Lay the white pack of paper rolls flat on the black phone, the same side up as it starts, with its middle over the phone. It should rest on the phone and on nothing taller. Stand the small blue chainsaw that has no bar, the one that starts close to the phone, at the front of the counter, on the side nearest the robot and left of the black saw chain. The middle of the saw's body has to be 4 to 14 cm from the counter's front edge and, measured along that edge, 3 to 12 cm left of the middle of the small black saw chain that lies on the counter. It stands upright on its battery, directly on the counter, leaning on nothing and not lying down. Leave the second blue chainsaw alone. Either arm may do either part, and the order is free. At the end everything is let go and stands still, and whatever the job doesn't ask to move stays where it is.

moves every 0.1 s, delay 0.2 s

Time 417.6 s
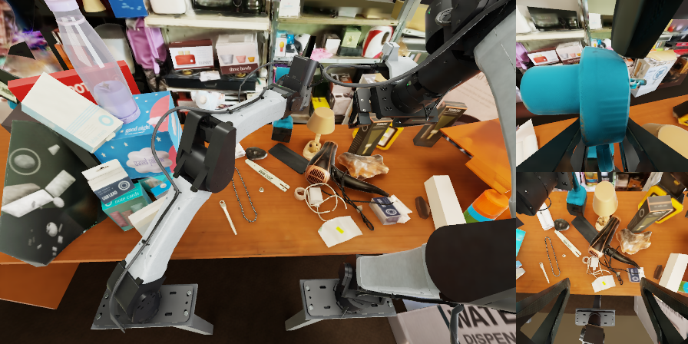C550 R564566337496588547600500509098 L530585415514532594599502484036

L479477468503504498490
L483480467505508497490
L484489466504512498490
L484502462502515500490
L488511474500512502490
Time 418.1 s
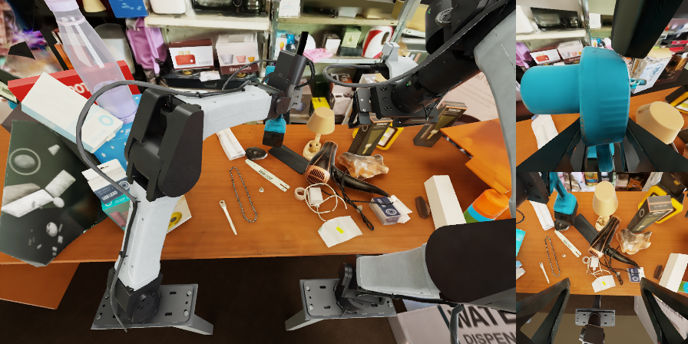C550 R564566337496588547600500509098 L520577399520532593598501479036

L488515475500513502490
L488516473501515502490
L485517464500518501490
L490513471500515502490
L492508472501516500490
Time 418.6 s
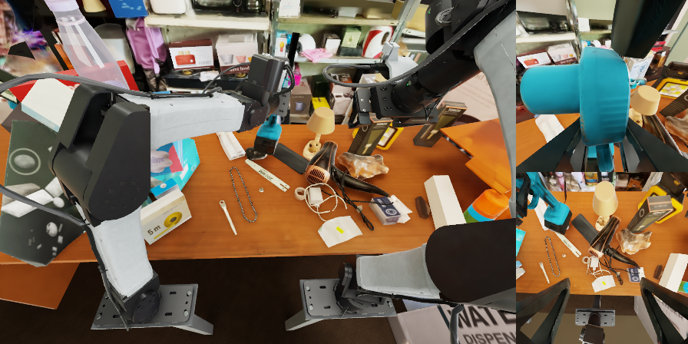C550 R564566337496588547600500509098 L512578386533533588594501465036

L493506470502517500490
L489512462501519500490
L493515469500516501490
L494517470500517501490
L494518468500518502490
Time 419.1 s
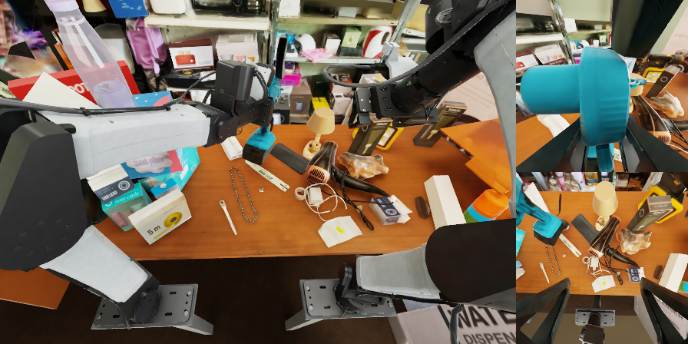C550 R564566337496588547600500509098 L505575373546531583587500451036

L491521460499521502490
L495521468499518502490
L495521468498518502490
L495525465497519502490
L491530458496520503490
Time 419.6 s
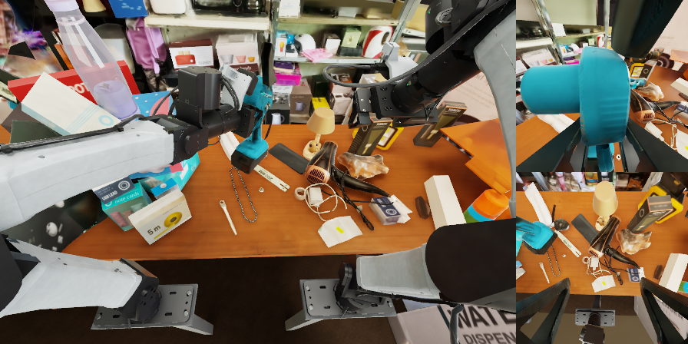C550 R564566337496588547600500509098 L498572362558527577580501440036

L495532465495518503490
L495534465494517504490
L494537464493516503490
L489540458492516503490
L493540466492514503490
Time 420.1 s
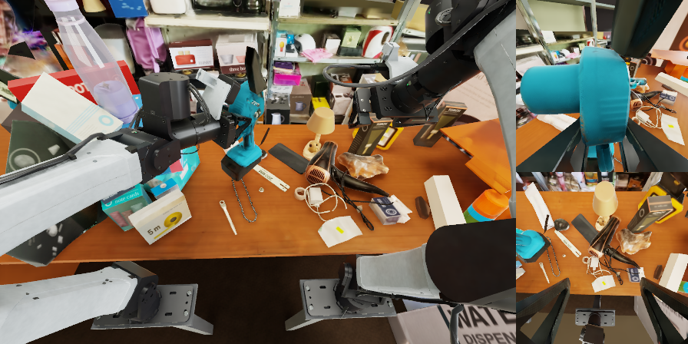C550 R564566337496588547600500509098 L491571350567524570572503430036

L493542467491513503490
L495543469491511503490
L493545468490510503490
L494545471489509503490
L499542478489510503490
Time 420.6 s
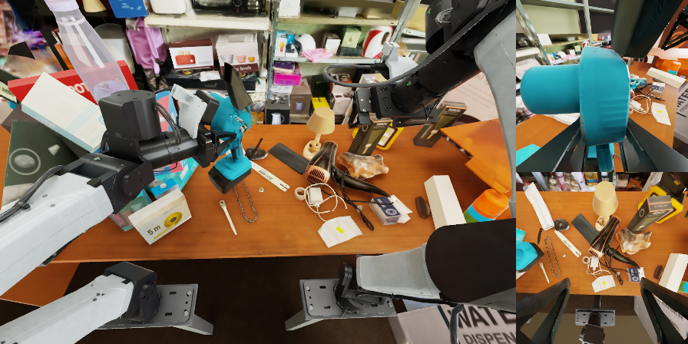C550 R564566337496588547600500509098 L483573338570523568569505428036

L502542482489510502490
L504542483489509502490
L505541484488509502490
L506540485488509502490
L506539487488509502490
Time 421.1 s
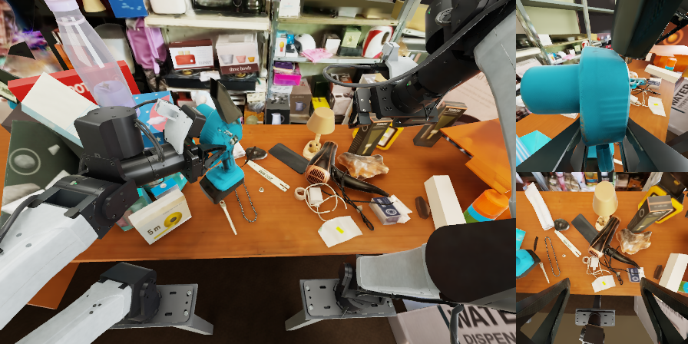C550 R564566337496588547600500509098 L479575331570523568568506427036

L506539488489508502490
L506540488488508502490
L506539489488508501490
L507539492488508501490
L507538494488508501490
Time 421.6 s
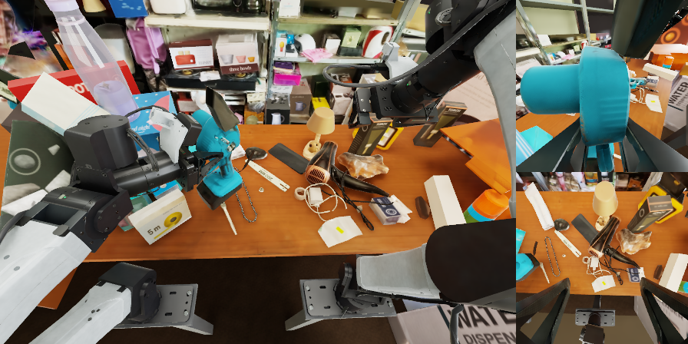C550 R564566337496588547600500509098 L478576328570523567568506427036

L508537496487508502490
L509536497488508502490
L509535497488508501490
L509533497488508501490
L508531498489507501490
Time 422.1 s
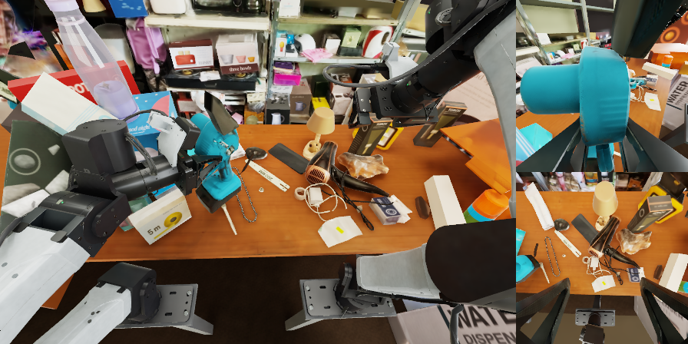C550 R564566337496588547600500509098 L478577327571524567568506426036

L507523498492506501490
L505513497495504500490
L503503497498503499490
L502499498
L501499499
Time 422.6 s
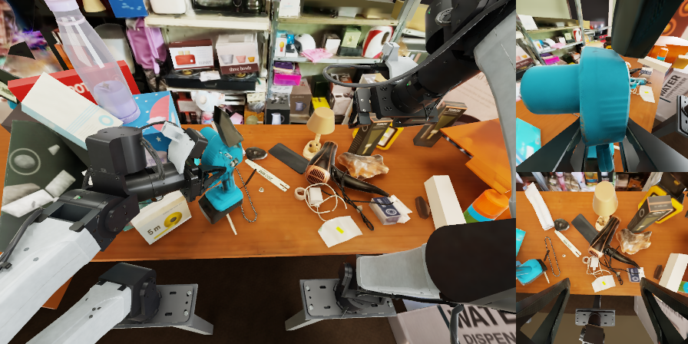C550 R564566337496588547600500509098 L480585327574531560563500423036

hold
hold
hold
hold
R494504505500499500500 L495502497499499500490
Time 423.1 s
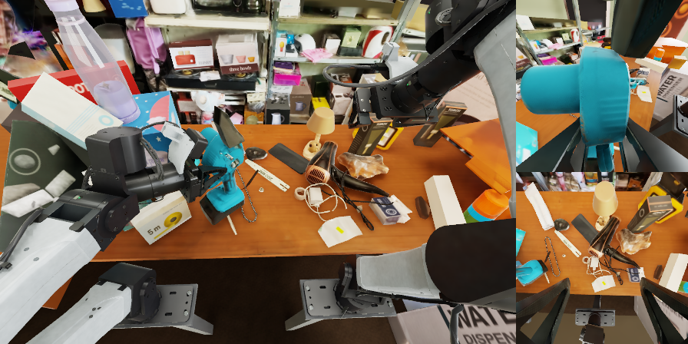C550 R564566337496588547600500509098 L480585326575530559562499422036

R488508511501498500500 L490504492497500500490
R479514519502497500500 L487506488
R473518526503497501500 L488508484497501500490
R474516529504498501500 L492509482497502500490
R474516533504499501500 L495511481496504499490
R474516535505499501500 L495514481495504499490
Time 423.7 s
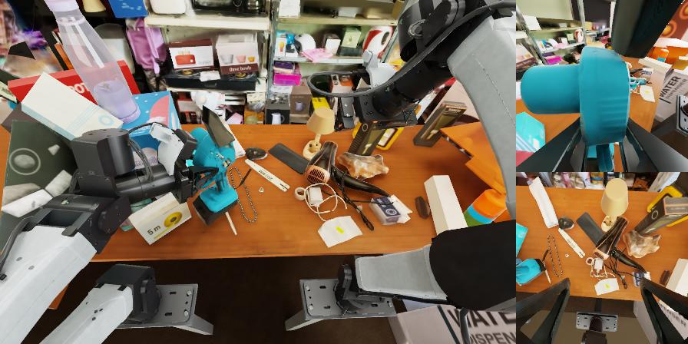C550 R556571341492589546599501516098 L475585325572529562565500424036

R471518536505498501500 L494515481495504499490
R481512527505499500500 L497514483495504500490
R480511528505499500500 L498513483495504500490
R478512529505499500500 L498513482495505499490
R471517533505498501500 L496514480495504499490
